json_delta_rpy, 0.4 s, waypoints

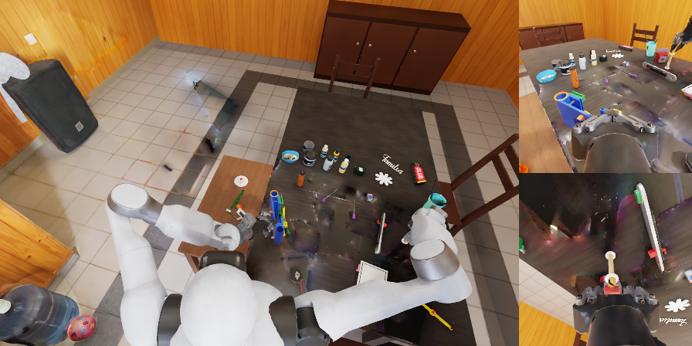R 409 -792 118, 32 -39 -86, 76 64 -1, 29. L 430 -164 156, 51 -70 -50, -81 -59 0, 0. Camera -119 -62 1162, 63 -1 -77, 1 -100 2

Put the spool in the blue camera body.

{"right": {"position": {"x": 1.9, "y": -2.4, "z": -4.6}, "rotation": {"roll": 0.0, "pitch": -0.1, "yaw": 0.1}, "grip": 0.31}, "left": {"position": {"x": 0.0, "y": 0.0, "z": -0.1}}}
